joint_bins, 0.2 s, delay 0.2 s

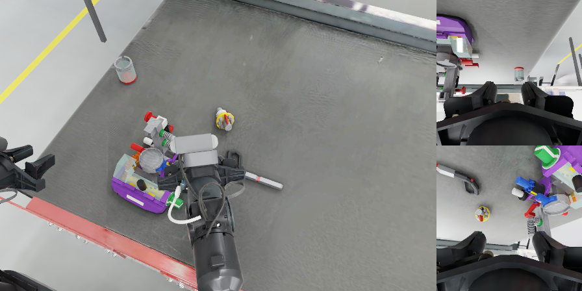R joints 32 90 -69 0 27 2, 387 -58 174, 64 37 -67, -48 88 3, 64. L joints 4 51 -34 -5 23 6, 285 273 173, 81 -4 -58, 4 100 -1, 35. Camera 131 -195 760, 46 17 -87, 35 -94 0

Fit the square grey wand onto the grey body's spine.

122 142 121 123 124 136 193 128 128 128 128 128 128 107
